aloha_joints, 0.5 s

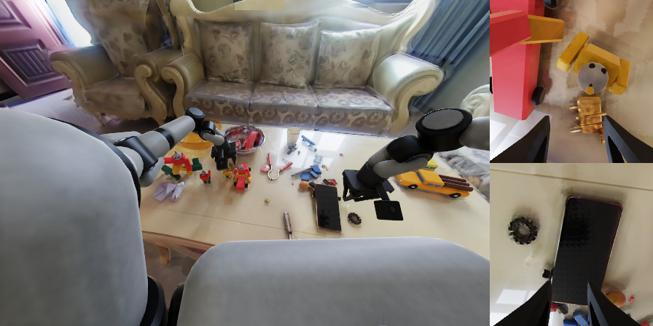R joints -71 88 -80 -122 -48 -51 -46, 310 -267 128, 0 1 -100, 7 100 1, 29. L joints -49 24 -40 -61 -61 -69 -52, 547 118 40, 0 -21 -98, -4 98 -21, 44. Torso joints 280. Base. Camera 65 61 538, 70 -2 -72, -2 -100 0
[-0.848, 0.425, -0.702, -1.069, -1.056, -1.201, -0.901, 0.49, -1.241, 1.531, -1.404, -2.125, -0.840, -0.897, -0.796, 0.32, 0.280, 0.000, 0.000, 0.000]

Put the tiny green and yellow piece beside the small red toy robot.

[-1.081, 0.747, -1.089, -1.657, -0.383, -0.439, -1.225, 0.42, -1.241, 1.531, -1.404, -2.125, -0.840, -0.897, -0.796, 0.33, 0.280, 0.000, 0.000, 0.000]
